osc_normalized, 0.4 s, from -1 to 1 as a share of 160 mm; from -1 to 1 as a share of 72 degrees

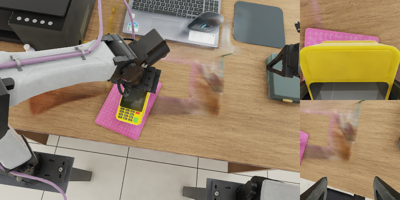R 298 -294 257, 28 27 -92, 15 -96 -23, 53. L 286 46 96, 30 -11 -95, -13 -99 8, 76. Camera -3 8 714, 35 -1 -94, 14 -99 6

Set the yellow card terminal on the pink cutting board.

[0.000, 0.000, 0.000, 0.000, 0.000, 0.000, -0.19, 0.004, -0.005, 0.008, -0.002, 0.001, -0.002, 0.20]
